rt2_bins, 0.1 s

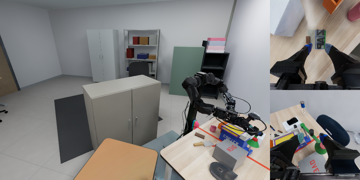R 478 -65 266, 50 72 -48, 82 -57 0, 47. L 245 250 61, 26 -41 -87, -83 -56 2, 40. Camera 590 -1112 843, -76 52 -39, 56 83 0

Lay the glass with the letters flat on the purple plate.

0 128 128 128 128 128 128 126 130 129 125 128 126 129 147
